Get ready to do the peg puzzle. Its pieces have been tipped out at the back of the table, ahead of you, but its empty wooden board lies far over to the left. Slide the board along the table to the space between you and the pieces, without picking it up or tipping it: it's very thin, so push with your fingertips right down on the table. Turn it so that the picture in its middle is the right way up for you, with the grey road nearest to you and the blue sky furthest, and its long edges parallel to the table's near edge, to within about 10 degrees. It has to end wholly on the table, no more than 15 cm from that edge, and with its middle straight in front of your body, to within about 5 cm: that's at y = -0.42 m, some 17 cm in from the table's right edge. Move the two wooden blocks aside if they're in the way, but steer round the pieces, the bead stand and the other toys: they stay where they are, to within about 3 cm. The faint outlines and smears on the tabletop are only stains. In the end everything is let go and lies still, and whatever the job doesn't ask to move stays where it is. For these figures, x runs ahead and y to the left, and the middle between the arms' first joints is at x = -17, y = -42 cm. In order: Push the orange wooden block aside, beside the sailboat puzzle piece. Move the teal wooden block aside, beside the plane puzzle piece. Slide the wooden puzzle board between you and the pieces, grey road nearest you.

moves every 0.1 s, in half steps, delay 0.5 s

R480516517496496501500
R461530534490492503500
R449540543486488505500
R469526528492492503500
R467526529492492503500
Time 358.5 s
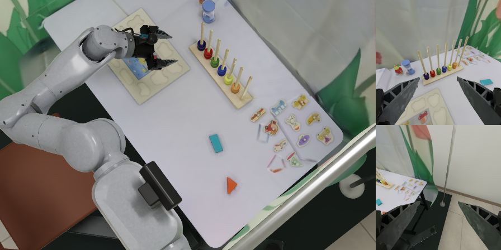C575 R604863253545559567584498446079e507826171 L487892414580557519522500402079e383850345

R459534535490490503500
R449540545488488504500
R467526529492492503500
R465524531492490503500
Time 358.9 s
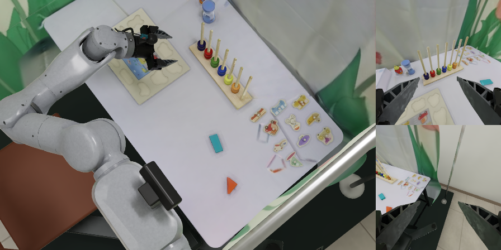C575 R597869259540564566587497451079e508825171 L487892414580557519522500402079e383850345

R459534535488490504500
R449540545488488504500
R465524531492492503500
R464524529492492503500
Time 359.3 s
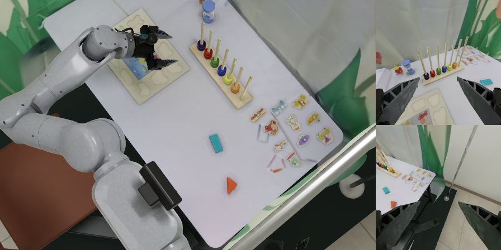C575 R589875266535569564590495456079e511824172 L487892414580557519522500402079e383850345

R459532535490490503500
R446540545489486506500
R464526532492490503500
R463526530492490503500
